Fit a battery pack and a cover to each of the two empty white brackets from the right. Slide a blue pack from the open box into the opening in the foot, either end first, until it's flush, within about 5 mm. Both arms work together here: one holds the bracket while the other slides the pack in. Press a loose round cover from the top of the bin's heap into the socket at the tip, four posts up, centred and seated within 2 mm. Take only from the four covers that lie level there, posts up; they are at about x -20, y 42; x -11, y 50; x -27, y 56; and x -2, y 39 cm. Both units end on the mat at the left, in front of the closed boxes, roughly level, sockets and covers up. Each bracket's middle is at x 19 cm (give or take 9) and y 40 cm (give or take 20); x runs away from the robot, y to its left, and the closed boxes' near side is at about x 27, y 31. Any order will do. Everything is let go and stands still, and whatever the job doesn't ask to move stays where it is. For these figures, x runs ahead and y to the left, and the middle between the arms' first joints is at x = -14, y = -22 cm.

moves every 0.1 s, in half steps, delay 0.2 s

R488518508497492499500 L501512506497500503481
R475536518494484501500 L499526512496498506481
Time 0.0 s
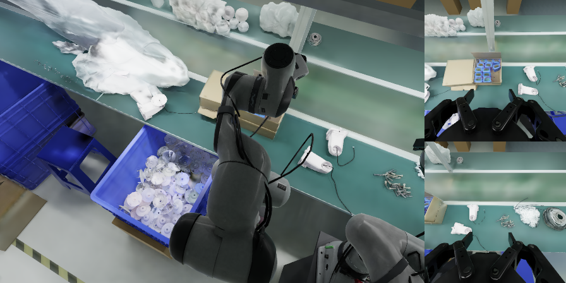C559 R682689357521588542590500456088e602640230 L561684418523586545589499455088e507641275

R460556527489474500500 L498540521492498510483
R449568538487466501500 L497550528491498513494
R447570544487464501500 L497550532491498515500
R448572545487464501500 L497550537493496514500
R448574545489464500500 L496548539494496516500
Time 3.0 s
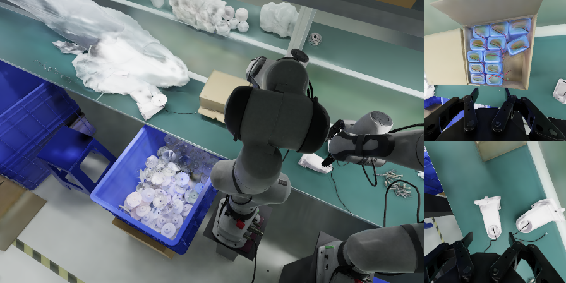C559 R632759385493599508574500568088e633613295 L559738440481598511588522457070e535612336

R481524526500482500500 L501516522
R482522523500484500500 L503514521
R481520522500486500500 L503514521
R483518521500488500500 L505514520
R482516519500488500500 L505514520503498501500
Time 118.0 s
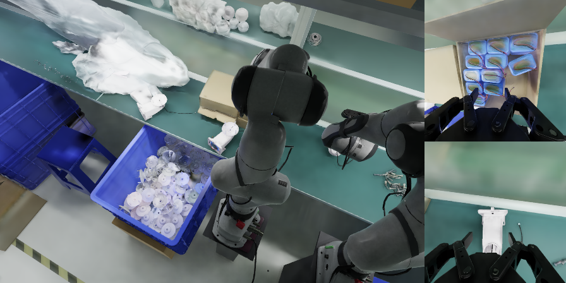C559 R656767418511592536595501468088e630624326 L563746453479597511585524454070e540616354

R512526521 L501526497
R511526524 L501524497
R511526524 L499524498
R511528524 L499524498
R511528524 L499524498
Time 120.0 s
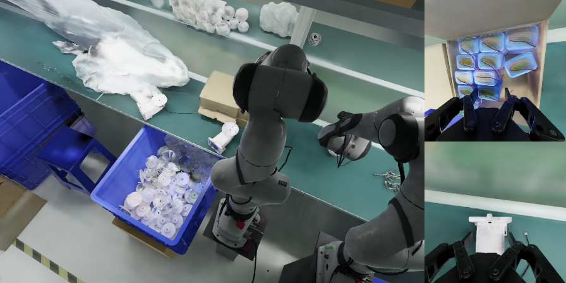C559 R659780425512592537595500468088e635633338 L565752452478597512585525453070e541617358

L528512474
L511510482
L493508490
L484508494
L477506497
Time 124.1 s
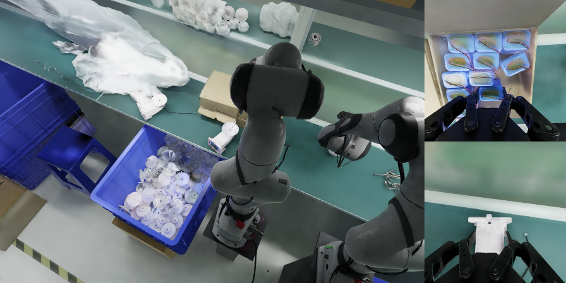C559 R659780425512592537595500468071e635633339 L567753451500600500587500451057e539617359

R500500500500500500460 L501502497500500500460
R500500500500500500460
R500500500500500500460
hold
hold
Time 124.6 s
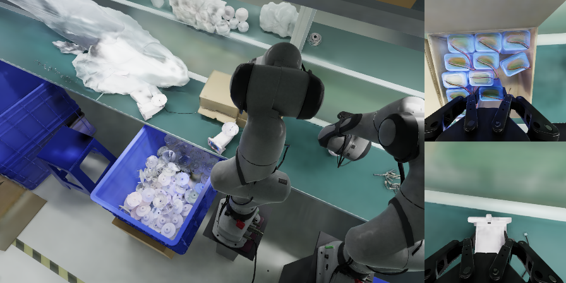C559 R659780425512592537595500468064e634633338 L567753451500600500587500451058e539617359

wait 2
R500480500 L500476500
R500460500 L500450500
R498450501497492499490 L500420500
R497446499494484501490 L498392505
R497450497492476501490 L492370510
R502464495494480501490 L489388509
R506460495491474500490 L494394505499492498490
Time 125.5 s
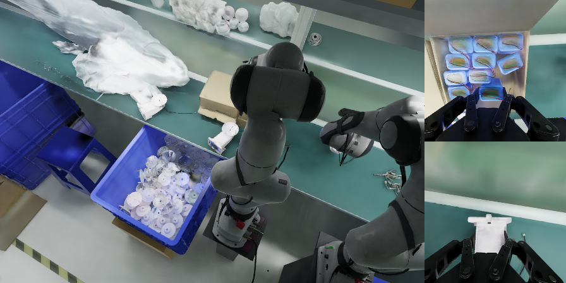C559 R658774426511593536596500472064e633630335 L568747450500600497587498451058e539616356

R508458494488466499490 L501402497492486497490
R506452495485460500490 L507418497481476493490
R507446501485456500490 L510432498474468492490
R504444505486456502490 L510448498470462492490
R499446507487454501490 L509460500468458493490
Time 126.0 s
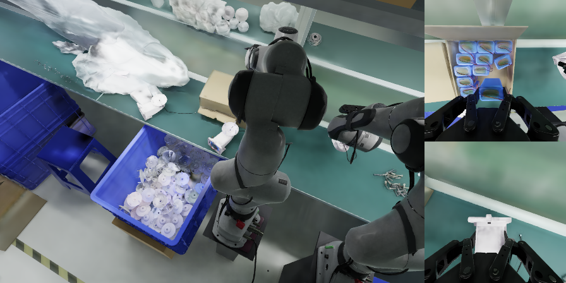C559 R658767424504595530600499491064e635625328 L571733448504599490590493456058e538614350

R491446509493454503490 L511468504466456493490
R484448507498454505490 L511472506464456492490
R475444507506454508490 L511470506464456492490
R468442506512456512490 L510470507464456492490
R458438504516458515490 L510468507464456492490
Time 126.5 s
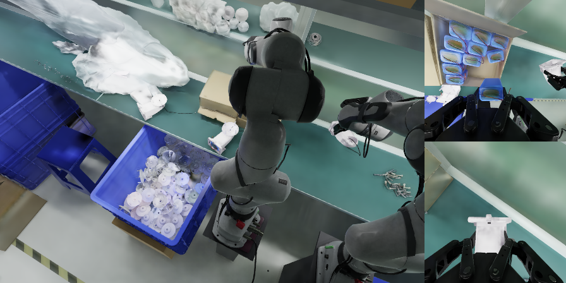C559 R656758423496597524598500519064e637621320 L576728443515594470596479480058e538616356

R452434500517458514490 L509466505464456492490
R447436495517458514490 L509466505462456493490
R446438492519458513490 L508466503463456495490
R446440492520458515490 L508466503463458495490
R448442491520458515490 L510468502463458495490
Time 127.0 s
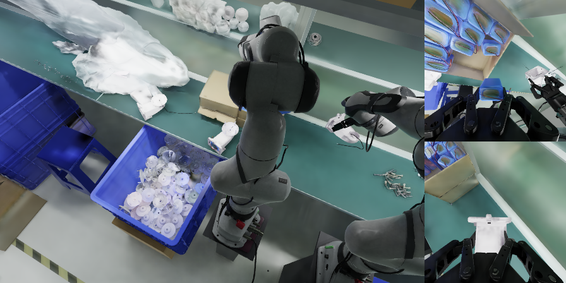C559 R647746422480594528588505547064e636617312 L583725439533581452594470513058e538619365

R450444492520458515490 L509466500462458493490
R451444494519460513490 L509466500462456493490
R450444496522460514490 L506466499462456493490
R448444497522460514490 L506466499460458494490
R448444497522460514490 L506468495460458494490
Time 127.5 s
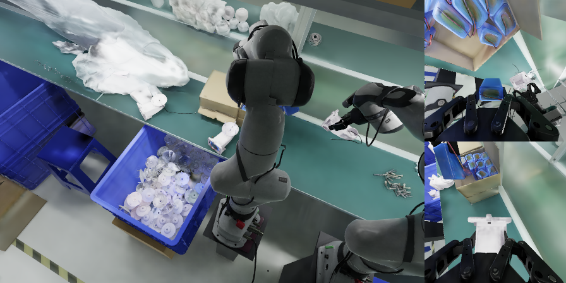C559 R638738420466589530574506567064e635615305 L588722437549567444587470539058e537622370

R451442498522460514490 L507470492460458494490
R452442500522460514490 L508470490460458494490
R451440504523460516490 L507470486460458494490
R468454512517472512490 L506470484458458495490
R486468517513486509490 L505470482457458493490
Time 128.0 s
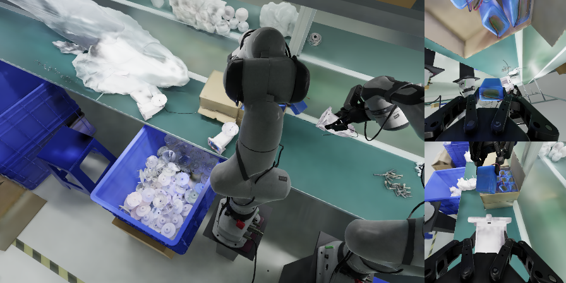C559 R627729416451583527552503585064e633614300 L594719435566549444573477565058e536623373

R499480522510494507490 L507470481457458493490
R504486523507498506490 L507472481459458492490
R504488523505500506490 L508474479468466497490
R504488523505502506490 L507478477478476499490
R505490522504502505490 L506478480487484501490
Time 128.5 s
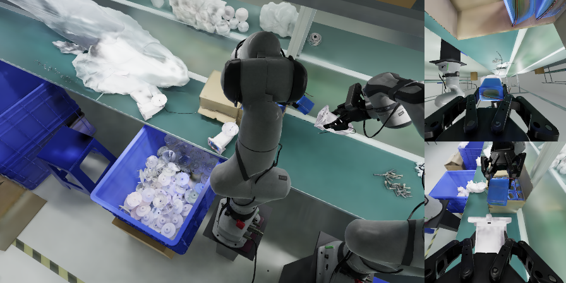C559 R624726415446581525544501590064e633614298 L600717433583529452552493585058e535623373

R503496516 L505478482493488503490
R500502511 L505480487494490505490
R497506508 L505484487494490507490
R497508503 L506486489496490506490
R496506502 L506490489497490508490
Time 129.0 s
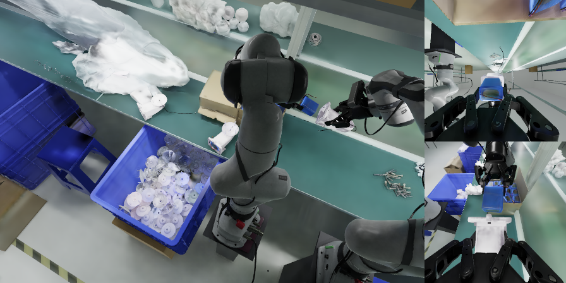C559 R625724418445579527544500590064e633614299 L603716430585523454548497588058e535622372

L501490493499490507490
L496490495500492509490
L491488500500492509490
L489488500500492509490
L487488501500492509490
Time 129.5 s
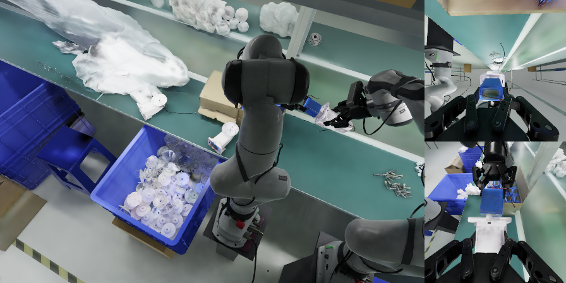C559 R624725418445579527544501590064e633614300 L605716428586522454547498588058e535622371

L487490501501492508490
L489488500501494506490
L491490500
L491494500
L494500501
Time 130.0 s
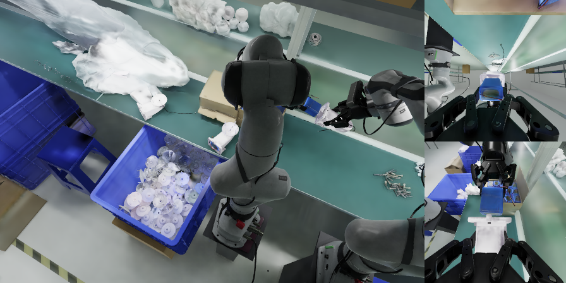C559 R624725418445579527544500590064e633614300 L604715428587525457545500589058e535620368

L496504502
L501506502
L501506502
L501504502
L501504502
